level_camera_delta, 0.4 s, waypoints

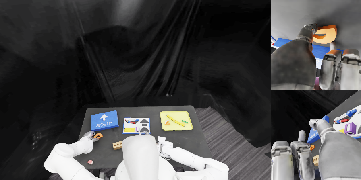R 26 1016 435, -44 -21 87, 87 16 48, 23, tips -44 -80 197, -42 -109 196, -22 -77 99, -3 -78 93, 16 -85 82. L -414 1217 480, 19 97 16, -70 2 72, 48, tips -54 64 200, -53 121 198, -28 75 100, -8 77 94, 9 86 86. Camera 1231, -2 75 66, 100 3 0

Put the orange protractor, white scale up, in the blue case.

R500500500500500500503t500499500i500501500 L500501500500500500499i500499500r500500500
